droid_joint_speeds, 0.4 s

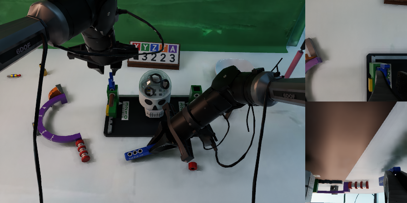R joints 25 124 -80 55 55 64, 330 13 30, -17 65 -74, -97 -26 0, 7. L joints -25 118 -105 12 60 -31, 473 127 141, 40 2 -92, 3 -100 0, 18. Camera 17 30 537, 67 -1 -75, 1 -100 3

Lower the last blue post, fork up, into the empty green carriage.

[0.00, -0.01, 0.00, -0.01, 0.01, 0.01, 1.00, 0.00, 0.00, 0.00, 0.00, 0.00, 0.00, 0.82]
